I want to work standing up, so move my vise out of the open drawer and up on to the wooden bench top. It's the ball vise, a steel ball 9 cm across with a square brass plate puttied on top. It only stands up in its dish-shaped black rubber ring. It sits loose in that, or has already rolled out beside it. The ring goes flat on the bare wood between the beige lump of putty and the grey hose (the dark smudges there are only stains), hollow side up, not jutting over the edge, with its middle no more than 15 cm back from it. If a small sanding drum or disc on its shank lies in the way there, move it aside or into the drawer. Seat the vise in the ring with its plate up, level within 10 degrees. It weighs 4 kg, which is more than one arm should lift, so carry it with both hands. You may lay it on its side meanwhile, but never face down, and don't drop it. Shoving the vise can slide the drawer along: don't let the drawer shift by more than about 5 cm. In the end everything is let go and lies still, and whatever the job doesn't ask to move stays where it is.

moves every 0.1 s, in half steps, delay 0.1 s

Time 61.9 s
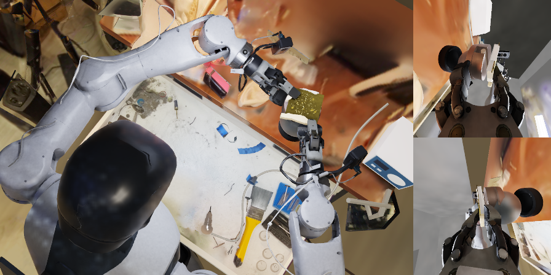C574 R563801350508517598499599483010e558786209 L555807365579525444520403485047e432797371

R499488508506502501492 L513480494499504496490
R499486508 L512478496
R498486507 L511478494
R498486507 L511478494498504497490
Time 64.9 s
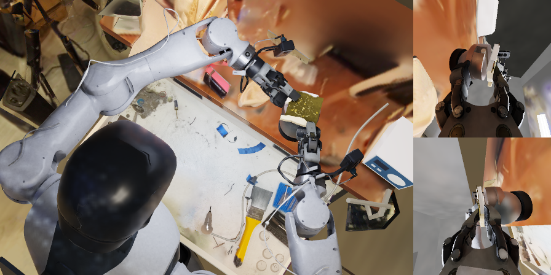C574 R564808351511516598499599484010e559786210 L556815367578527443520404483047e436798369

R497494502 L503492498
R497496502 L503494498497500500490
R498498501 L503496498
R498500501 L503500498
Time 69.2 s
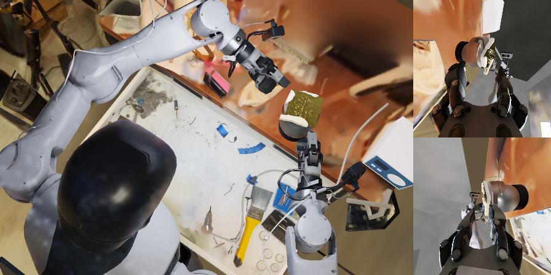C574 R562802341510517598499599483029e553792200 L547806374574539445530408475065e430791374

R499474496 L492476506
R502484499 L497488502
R500492500 L500494500
R500494500 L500496500
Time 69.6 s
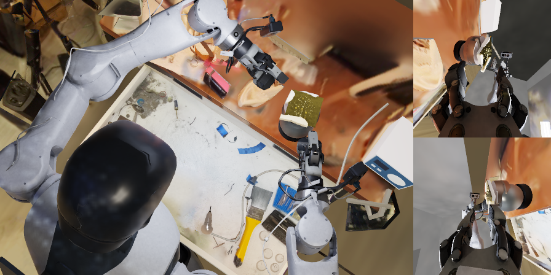C574 R562799341510516598499599484029e552792199 L546804374574539445530408475065e429790375

R500494500 L500496500
R500492500 L500496500
R500494500 L500496500
hold
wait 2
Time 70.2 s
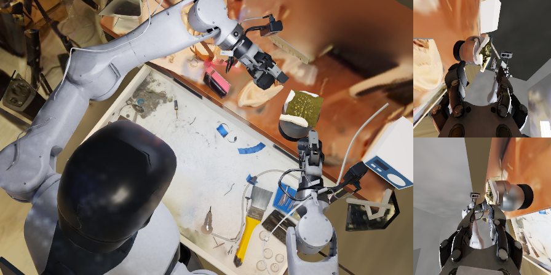C574 R562799341510516598499599484029e552792199 L546803374574539445530408476065e429790375

hold
hold
hold
hold
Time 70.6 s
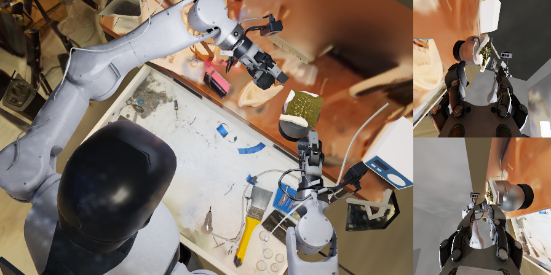C574 R562799341510515598499599485029e552792199 L546803374574539445530408475065e429789375

hold
hold
hold
hold
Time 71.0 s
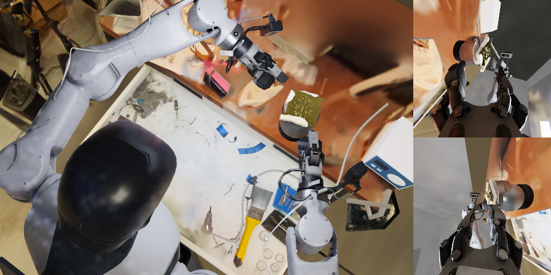C574 R562799341510515598499599485029e552792199 L546803374574539445530408475065e429789375

hold
hold
hold
hold
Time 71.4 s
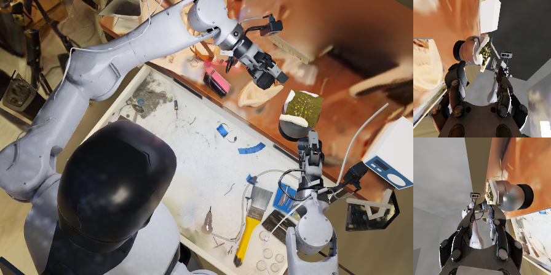C574 R562799341510515598499599485029e552792199 L546803374574539445530408475065e429789375

done
